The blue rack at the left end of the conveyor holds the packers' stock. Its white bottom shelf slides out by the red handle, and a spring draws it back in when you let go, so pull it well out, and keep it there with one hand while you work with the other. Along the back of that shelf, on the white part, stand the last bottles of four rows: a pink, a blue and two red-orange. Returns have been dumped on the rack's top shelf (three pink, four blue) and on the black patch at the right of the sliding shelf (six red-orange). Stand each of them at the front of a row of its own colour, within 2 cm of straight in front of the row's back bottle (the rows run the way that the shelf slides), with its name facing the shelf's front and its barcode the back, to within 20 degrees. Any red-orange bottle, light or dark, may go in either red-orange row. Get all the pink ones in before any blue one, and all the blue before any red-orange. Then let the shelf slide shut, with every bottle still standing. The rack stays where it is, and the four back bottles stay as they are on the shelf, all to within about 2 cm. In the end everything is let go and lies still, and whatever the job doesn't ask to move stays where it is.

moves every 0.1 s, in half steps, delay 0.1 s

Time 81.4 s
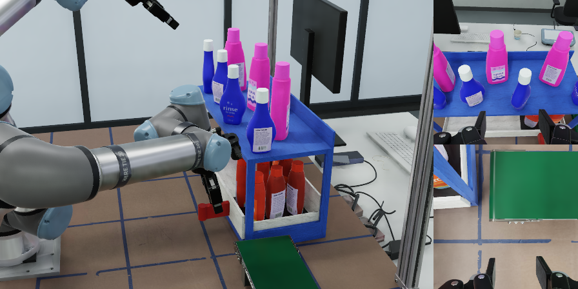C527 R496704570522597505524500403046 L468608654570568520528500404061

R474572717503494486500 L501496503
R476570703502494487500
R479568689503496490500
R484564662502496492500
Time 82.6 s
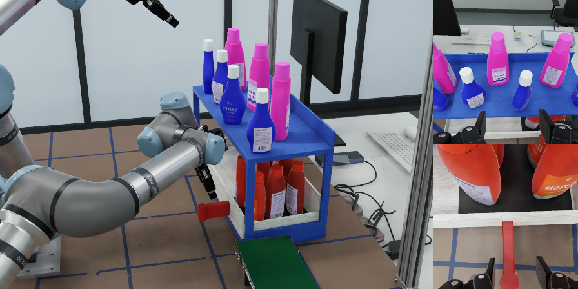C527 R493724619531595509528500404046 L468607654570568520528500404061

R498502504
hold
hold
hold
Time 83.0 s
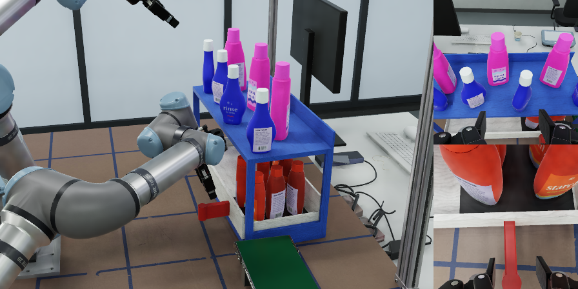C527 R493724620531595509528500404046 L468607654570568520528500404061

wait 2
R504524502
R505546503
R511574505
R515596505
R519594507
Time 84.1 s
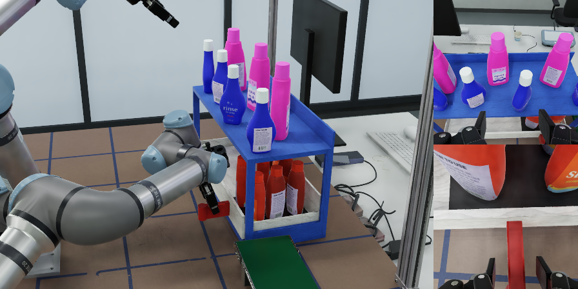C527 R495738621531595509528500404046 L468607654570568520528500404061

R497508496
R498500499500500500461
R500494500500500500475
R500500500
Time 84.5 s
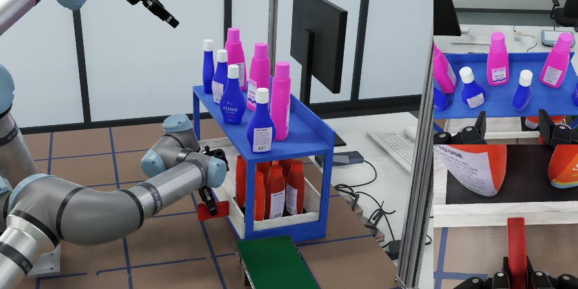C527 R494741621531595509528500404017 L468607654570568520528500404061

hold
R499502502
R501502503500500500514
R499502502
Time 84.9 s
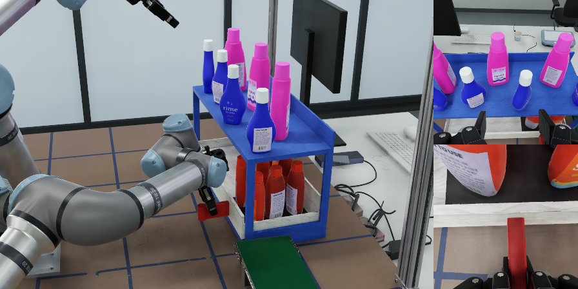C527 R494741621531595509528500404017 L468607654570568520528500404061

R499502502
hold
hold
R500500500500500500487
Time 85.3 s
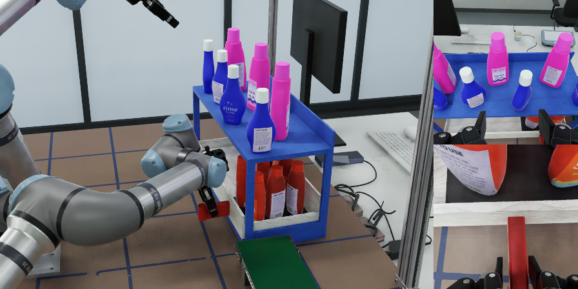C527 R494741621531595509528500404031 L468607654570568520528500404061

R500500500500500500486
R500500500500500500486
R496498498
R493498496500500500475
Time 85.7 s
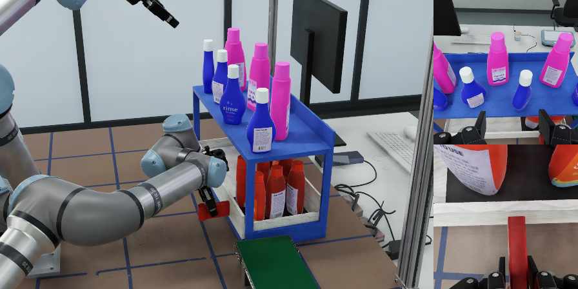C527 R494741621531595509528500404021 L468607654570568520528500404061

R493496496502500501482
R493494496500500500482
R495492497500500500482
R497492496
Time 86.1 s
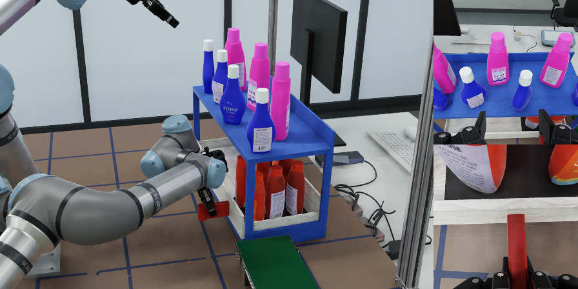C527 R493742621531595509528500404018 L468607654570568520528500404061

R499492497
R499492497
R501492498
R501492498
R503492499
R493492496 L497502505497500505500
R485492495 L497504510496500512500
R468492488 L496510518495500520500
R452492485 L495514524493500528500
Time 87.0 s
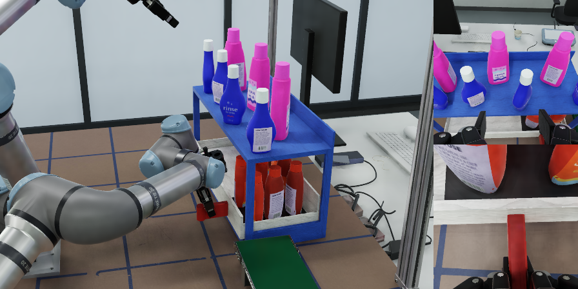C527 R492742620531595509528500404018 L468607655569569520528500404061

R428492478 L493518532488500537500
R409492472 L492522538487500543500
R390492465 L492524543485502548500
R376492462 L491526545486502551500
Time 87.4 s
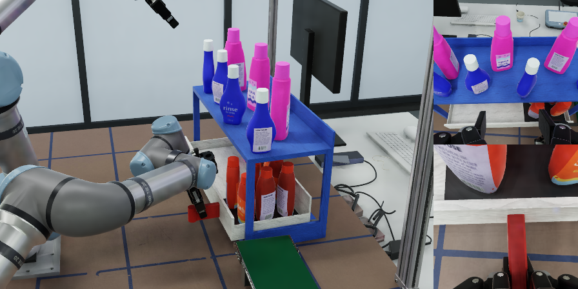C527 R485742618531595509528500404017 L467609658559579517528500404061

R368492460 L491526545485502553500
R364494459 L490526546485502553500
R366492460 L490524542487502549500
R368492460 L491524540487502547500
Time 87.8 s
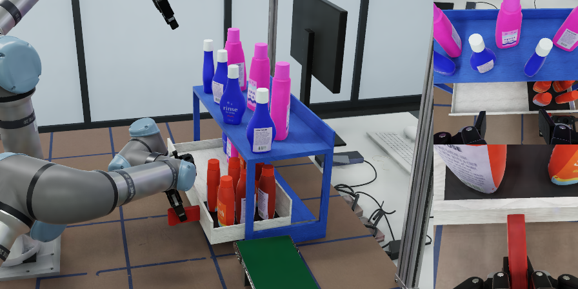C527 R470742614531595508528500404017 L466612664541591511528500404061

R381492465 L492520534489502539500
R395492469 L493516528490502533500
R416492476 L495512520493502523500
R434492480 L498508513496500513500
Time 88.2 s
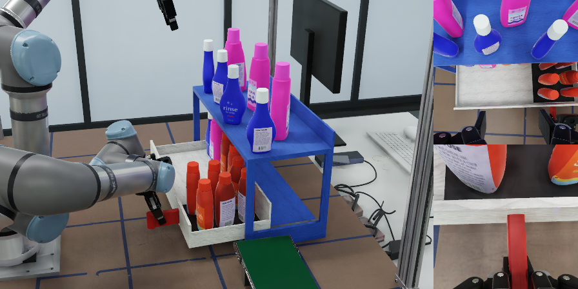C527 R455742609531595508528500404017 L465614668525597507527500404061

R455492487 L499506506498500508500
R472492493 L501504503
R486492497
R494492499
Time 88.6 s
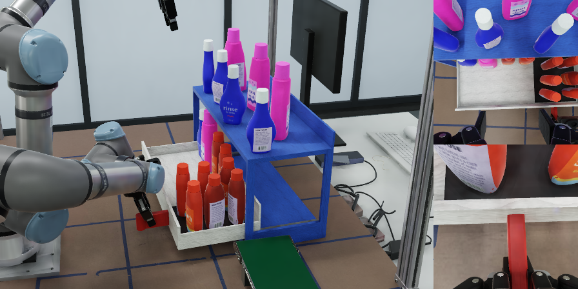C527 R449742607531595508528500404017 L465615670520598506527500404061

R496492500
R497492501
R497492501
R497492501
R497492501
R497492501 L506498510500500496500
R497492501 L514498521502500492500
R497492501 L536506545504498482500
R499492502 L554514570507498472500
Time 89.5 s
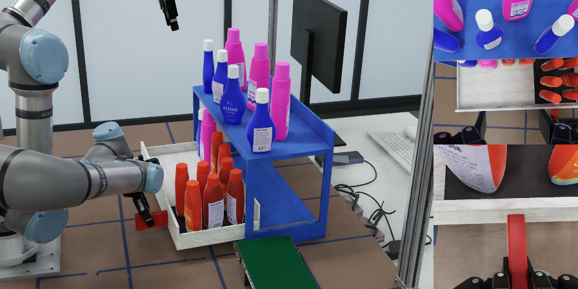C527 R449742607531595508528499404017 L466615670521598506527500404061

R499492502 L580524603511496461500
R499492502 L601532629515496452500
R499492502 L617534650516496445500
R500492500 L628536665518496442500
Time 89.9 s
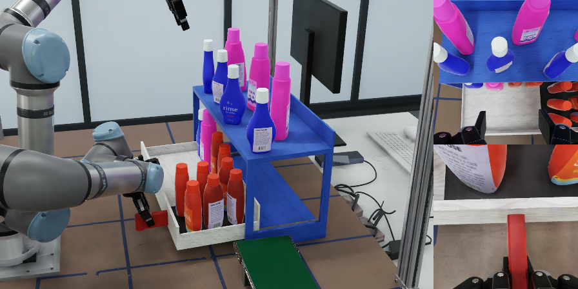C527 R449742607531595508528499404017 L475618681535593510528500404061

R500492500 L630532673517500444500
R500492500 L633526676515502447500
R499492502 L625518670513508457500
R499492502 L617512664510514467500
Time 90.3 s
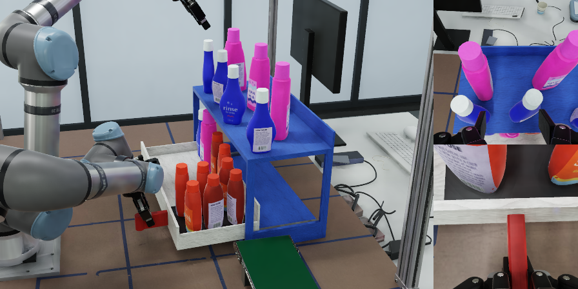C527 R449742607531595508528499404017 L491621701555582516529500404061

R499492502 L598514634507514477500
R499492502 L581520606505514485500
R499492502 L557518569503510490500
R500492500 L535514542503506495500
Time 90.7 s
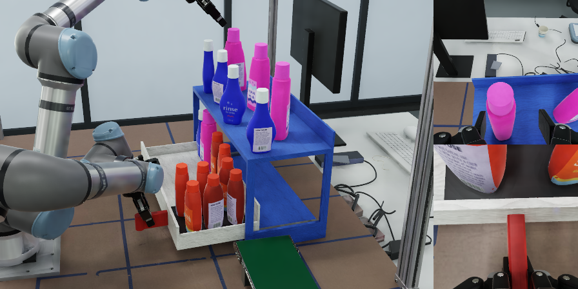C527 R449742607531595508528499404017 L503623718565574516524500403061

R500492500 L520508523
R499492502 L510504512
R499492502 L504502506
R500492500
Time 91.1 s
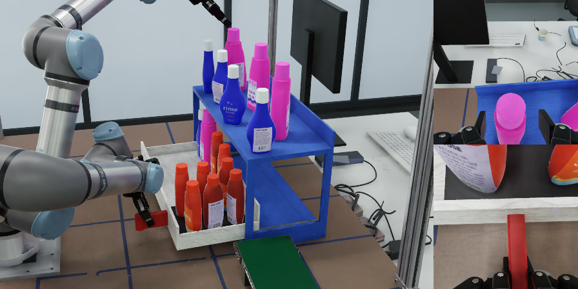C527 R449742607531595508528499404017 L506625722566573515522500402061

R500492500
R500492500
R500492500
R500492500
R500492500 L510516503
R500492500 L521534504
R500492500 L531554505
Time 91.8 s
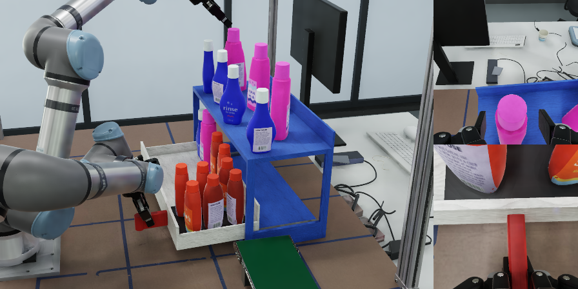C527 R449742607531595508528500404017 L507625722567573515522501402061

R500492500 L542568505
R502492501 L539568506
R502492501 L538564505
R502492501 L525544504497500501460
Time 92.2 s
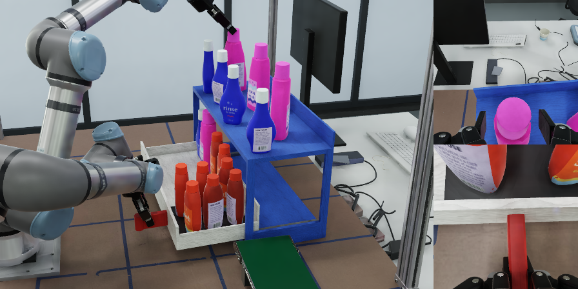C527 R448742607531595508528500404017 L511632723567573515522501402061

R502492501 L515526501497500501460
R502492501 L507514499497500501460
R502492501 L503506499
R502492501 L503502499500500500460
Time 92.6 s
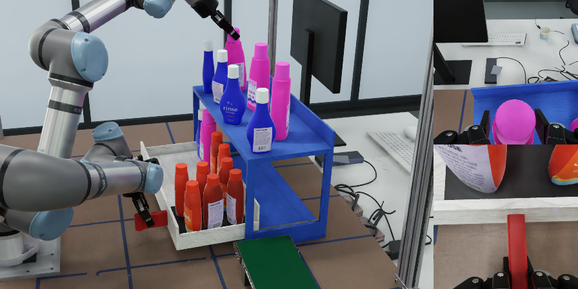C527 R448742607531595508528500404017 L513636724567573515522500402047

R502492501 L501502498500500500460
R502492501 L501502498500500500460
R502492501 L501502498500500500460
R502492501
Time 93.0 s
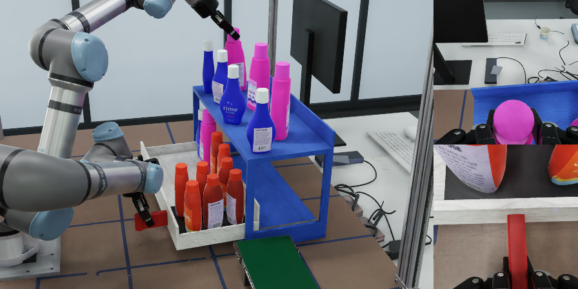C527 R448742607531595508528500404017 L513636724567573515522500402041

R502492501
R502492501
R502492501 L499486497
R502492501 L498468495
R502492501 L492432480499492502490
R502492501 L487396464500488500490
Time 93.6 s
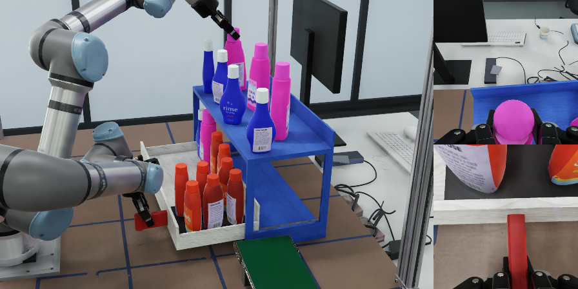C527 R448742607531595508528500404017 L513635723567573515522500402041

R502492501 L469366442500480500490
R502492501 L452342422501472498490
R502492501 L426350411501466498490
R502492501 L407364409501462498490
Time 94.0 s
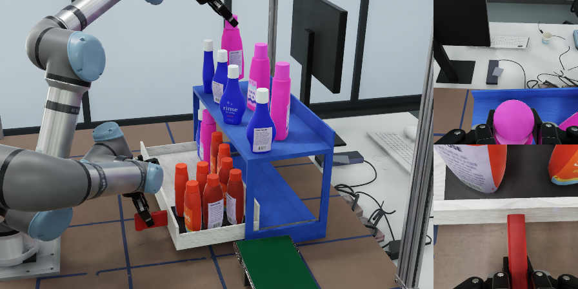C527 R448742607531595508528500404017 L510621718565573519529500404041

R502492501 L387410412500456500490
R502492501 L374454417500450500490
R502492501 L367514422500440500490
R502492501 L363562425502432501490
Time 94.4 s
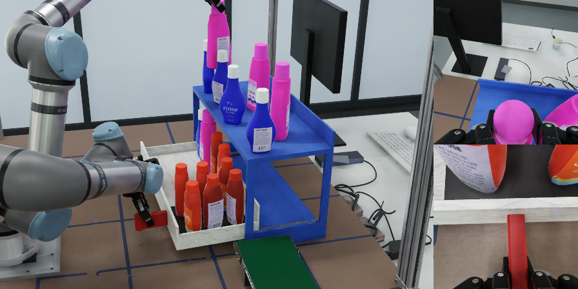C527 R448742607531595508528500404017 L498609708561574530545499411041

R502492501 L371616431503426499490
R502492501 L379654437503420499490
R502492501 L396680448503418499490
R502492501 L410696457501418498490
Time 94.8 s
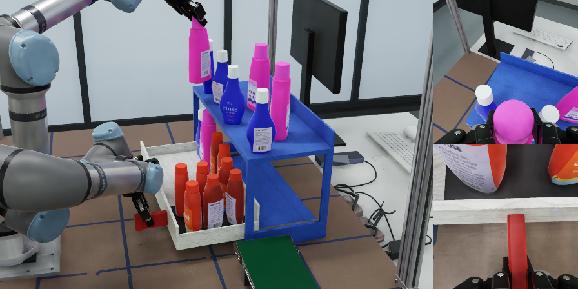C527 R448742607531595508528500404017 L483621700548574547569500428041

R502492501 L423708466501416498490
R502492501 L433718473501416498490
R502492501 L444724478503416499490
R502492501 L451726482503416499490
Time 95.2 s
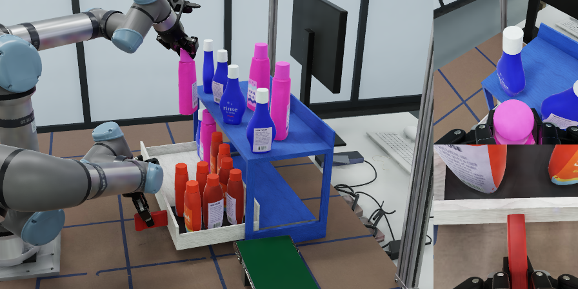C527 R448742607531595508528500404017 L474647695530574560590500456041

R502492501 L460722487503422499490
R502492501 L465714489503428499490
R502492501 L475680492503444499490
R502492501 L483650494502458501490
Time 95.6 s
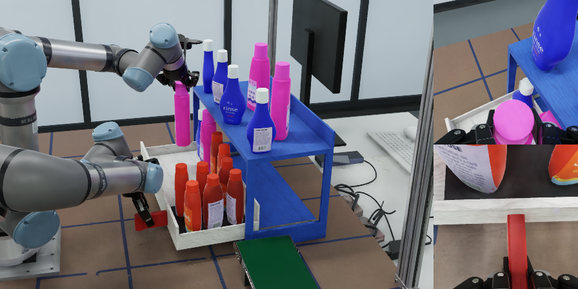C527 R448742607531595508528500404017 L469674694508574567599500488041

R502492501 L488602496502474501490
R502492501 L493562496502484501490
R502492501 L496532498500492500490
R502492501 L498514499
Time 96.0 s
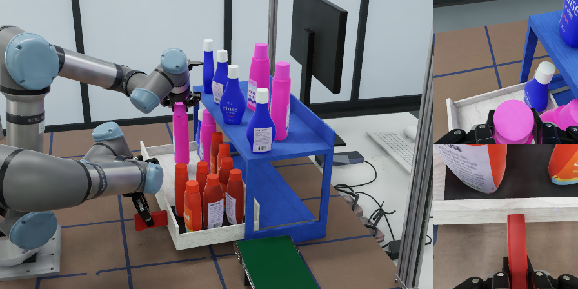C527 R448742607531595508528500404017 L467688693499573568600500501041

R502492501 L500506500
R502492501
R502492501
R502492501
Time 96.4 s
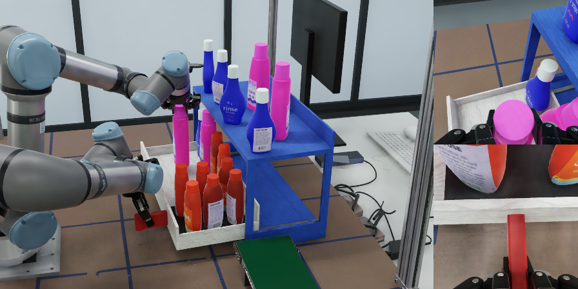C527 R448742607531595508528500404017 L467689693498573568600500502041

R502492501
R502492501
R502492501 L498516499
R502492501 L496536498
R502492501 L496546498
R502492501 L496550498
R502492501 L496540498500500500514
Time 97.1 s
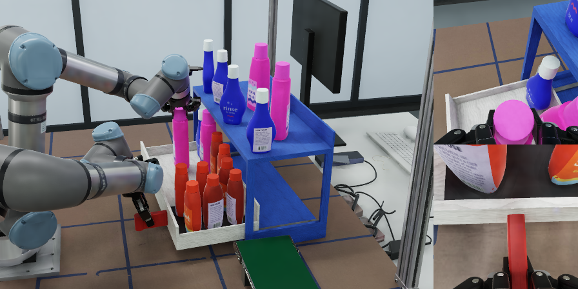C527 R448742607531595508528500404017 L467692693498573568600500503041

R502492501 L498528499500500500511
R502492501 L498516499500500500511
R502492501 L500510500500500500511
R502492501 L500504500500500500511
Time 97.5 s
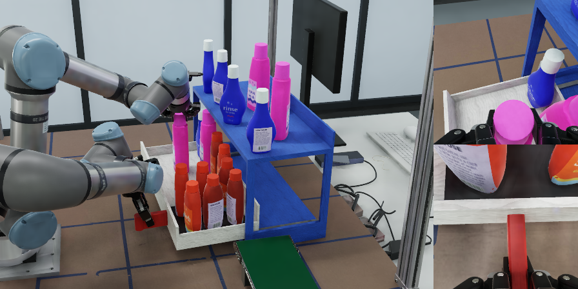C527 R448742607531595508528500404017 L466696693498573568600500503047

R502492501 L498506499
R502492501 L498504499
R502492501
R502492501
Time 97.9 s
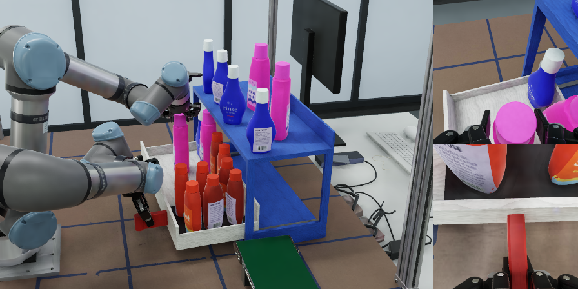C527 R448742607531595508528500404017 L466697693498573568600500503052

R502492501
R502492501
R502492501
R502492501 L502478487
R502492501 L502456474500504500500
R502492501 L499434466493518501500
R502492501 L499420462489534499500
R502492501 L498428472479564503508
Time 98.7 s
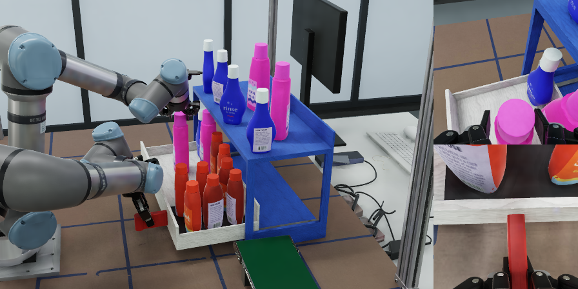C527 R448742607531595508528500404017 L466693690500574567600500500052

R502492501 L496440482470590507508
R502492501 L495460493462614512508
R502492501 L496472498460630518508
R502492501 L497478501459638524500
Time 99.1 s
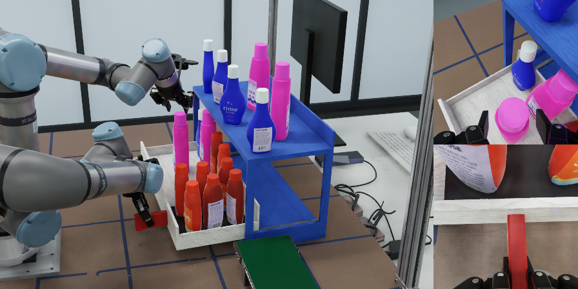C527 R448742607531595508528500404017 L466687688517582554595502468058

R502492501 L497478505461642528500
R502492501 L495476506467638530500
R502492501 L493476510472632533500
R502492501 L496490509479606528500
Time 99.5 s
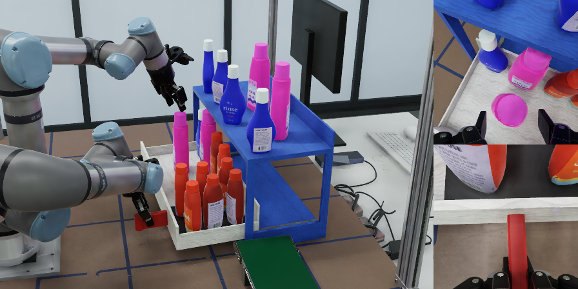C527 R448742607531595508528500404017 L465685689530592525561502421060

R502492501 L497504510487584522500
R502492501 L501508507493554514500
R502492501 L502510505496532509500
R502492501 L501506503497516505500
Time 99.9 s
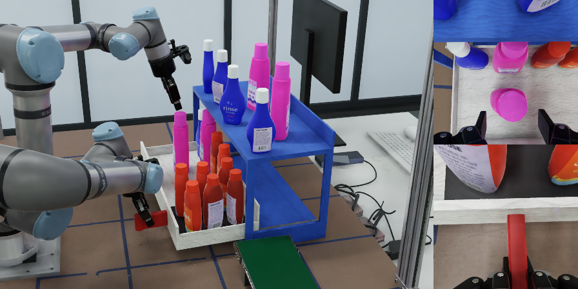C527 R448742607531595508528500404017 L465685690526596508527500404060

R502492501 L502502501499508502500
R502492501
R502492501
R502492501
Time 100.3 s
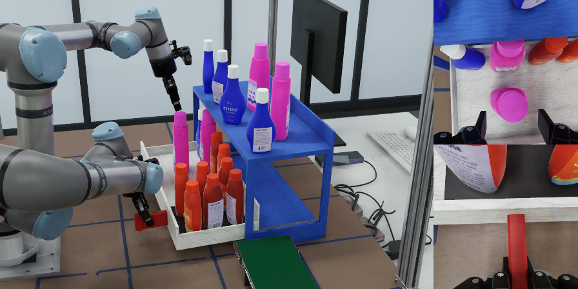C527 R448742607531595508528500404017 L465685690525597506522500402060

R502492501
R502492501
R502492501 L504520500
R502492501 L509540500
R502492501 L516562499
R502492501 L519580498
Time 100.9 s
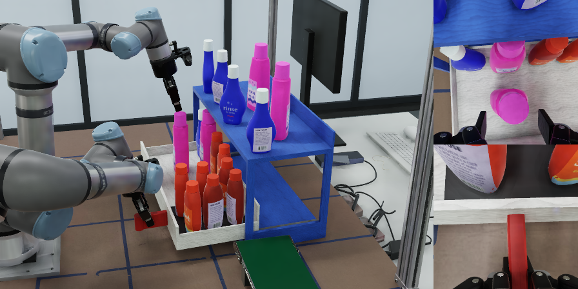C527 R448742607531595508528500404017 L466687690526597506522500402060

R502492501 L518578500
R502492501 L516572499
R502492501 L509550500499500502460
R502492501 L505530498499500502460
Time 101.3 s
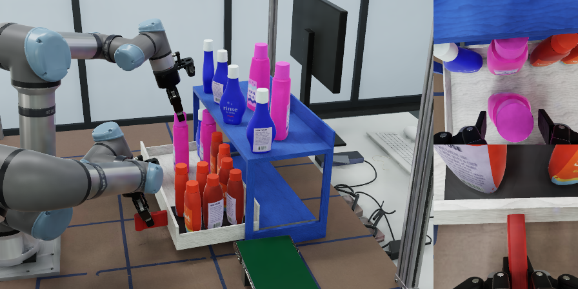C527 R448742607531595508528500404017 L468695690526596506522500402060

R502492501 L501516498499500502460
R502492501 L501508498
R502492501 L501504498500500500460
R502492501 L498504499500498500460
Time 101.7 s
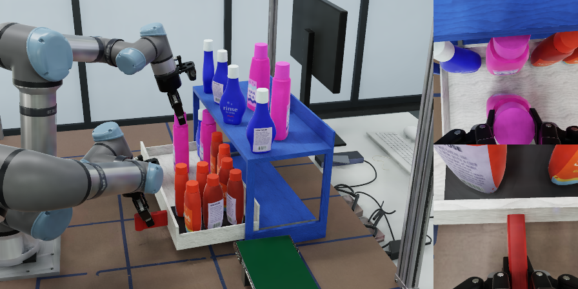C527 R448742607531595508528500404017 L468698690525597505521500402041

R502492501 L498504499500498500460
R502492501 L498504499500498500460
R502492501 L498504499
R502492501 L499504497
